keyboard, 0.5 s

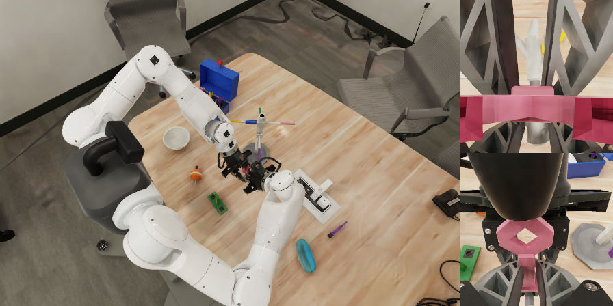R 69 970 474, -44 71 55, 73 -6 68, 12. L 60 1023 487, 41 83 -38, -73 6 -68, 18. Camera 1146, 0 86 51, 100 0 0

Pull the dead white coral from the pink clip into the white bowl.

R> r1 x12 L> a4 r19 w3 x5
